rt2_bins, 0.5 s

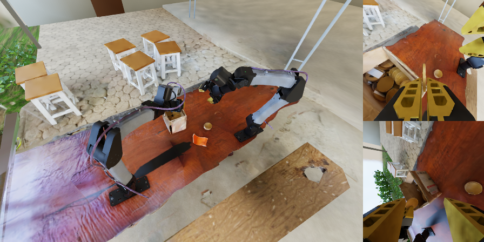R 224 -161 254, 65 27 -71, -56 -47 -68, 66. L 249 -18 222, 34 -77 -54, -77 -56 30, 5. Camera -278 237 806, 56 -27 -79, -44 -90 0

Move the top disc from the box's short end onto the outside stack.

0 141 117 152 181 137 125 70 145 86 135 68 144 154 251
